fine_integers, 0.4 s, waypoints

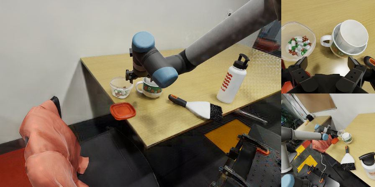R 686 -68 132, 30 -49 -82, -68 -71 18, 85. Camera 254 526 530, 49 -68 -54, -75 -64 13
68623,-6844,13162,25157,-9303,6651,8484

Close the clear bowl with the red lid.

66661,-2999,6362,31453,-6705,1341,8500
